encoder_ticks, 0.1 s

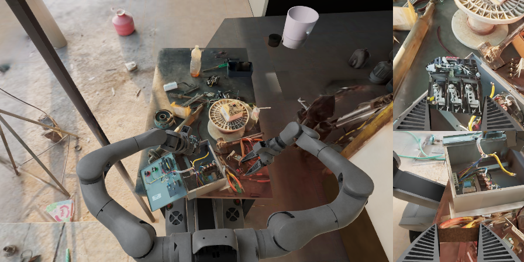R joints 38 -78 -138 -102 41 -1 71, 413 -225 166, -11 58 -81, 99 14 -4, 66. L joints -24 50 111 -114 -143 39 46, 539 56 176, 37 -24 -90, -43 -90 6, 87. Camera -112 46 1323, 56 -2 -83, -6 -100 -2
2481,1159,481,888,2518,2041,2855,66,1773,2617,3307,751,424,2489,2573,87

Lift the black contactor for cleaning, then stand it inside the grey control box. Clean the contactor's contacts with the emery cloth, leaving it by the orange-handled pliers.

2491,1107,461,895,2470,2092,2872,65,1784,2604,3312,719,373,2394,2644,46
